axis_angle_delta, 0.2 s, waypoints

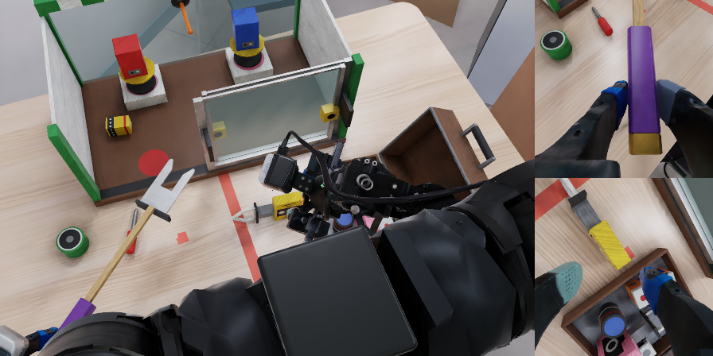R 255 -97 97, 46 18 -87, 74 -62 27, 50. L 153 275 129, 58 -62 -53, -73 -68 -1, 20. Camera -51 66 787, 45 -16 -88, -34 -94 0

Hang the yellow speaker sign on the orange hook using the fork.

right position: 1.2 0.5 0.9; rotation: -0.48 0.41 0.77 8.4; gripper: 3.7
left position: 0.0 0.0 0.0; rotation: 0.50 0.76 -0.42 0.1; gripper: 0.7
